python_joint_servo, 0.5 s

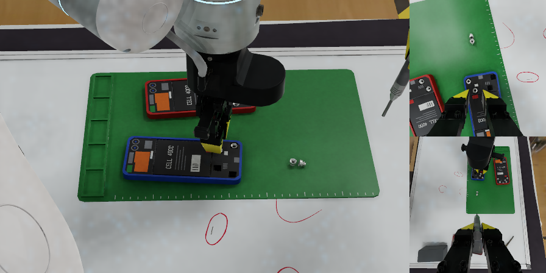R joints -118 72 -20 106 -54 36 14, 719 -235 200, -2 22 -98, 100 0 -2, 14. L joints 141 31 7 96 59 51 -32, 736 -5 50, 0 -1 -100, -96 26 0, 24. Camera -4 29 846, 68 -1 -73, -2 -100 0
right.servo_j([-2.064, 1.259, -0.347, 1.843, -0.940, 0.627, 0.245])
right.gripper.move(0.014)
left.servo_j([2.465, 0.540, 0.119, 1.672, 1.027, 0.892, -0.555])
left.gripper.move(0.024)

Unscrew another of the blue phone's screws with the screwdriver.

right.gripper.move(0.000)
left.servo_j([2.414, 0.511, 0.159, 1.646, 1.058, 0.889, -0.567])
left.gripper.move(0.022)
